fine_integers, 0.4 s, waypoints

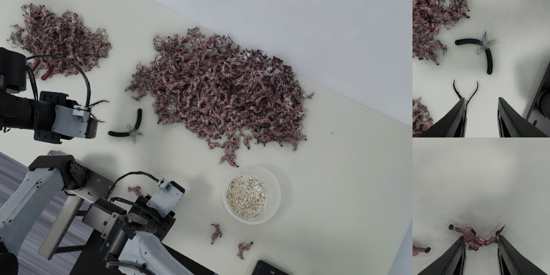R 33 73 17, 23 -4 -97, -13 -99 1, 35. L 139 316 135, 24 -28 -93, -94 -32 -14, 36. Camera 152 6 753, 13 6 -99, 45 -89 0
3281,7262,1698,30860,-1979,3615,3545,13902,31634,13457,24225,-17755,5536,3566

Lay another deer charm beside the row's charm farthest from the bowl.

3230,7278,1690,30869,-1979,3587,4894,13909,31650,13443,24228,-17761,5533,3672
